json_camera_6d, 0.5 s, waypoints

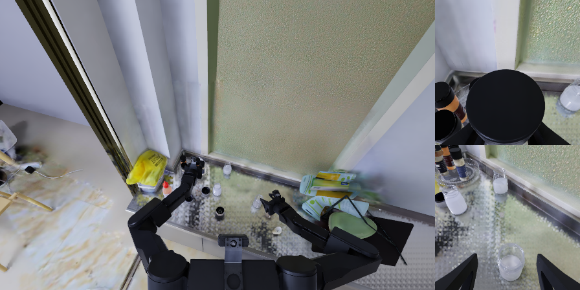R 264 287 1199, -46 -32 83, 87 -36 34, 57. L -121 117 1316, 18 -44 88, 98 18 -11, 37. Camera 1275, 3 -64 -77
{"right": {"position": [0.264, 0.287, 1.199], "rotation": [-0.189, -0.873, -0.449, 0.867, -0.363, 0.341], "gripper": 0.057}, "left": {"position": [-0.121, 0.117, 1.316], "rotation": [0.114, -0.881, -0.459, 0.977, 0.183, -0.108], "gripper": 0.037}}

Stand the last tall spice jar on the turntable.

{"right": {"position": [0.264, 0.287, 1.199], "rotation": [-0.189, -0.874, -0.447, 0.867, -0.362, 0.342], "gripper": 0.058}, "left": {"position": [-0.152, 0.151, 1.373], "rotation": [0.103, -0.888, -0.448, 0.982, 0.161, -0.094], "gripper": 0.024}}
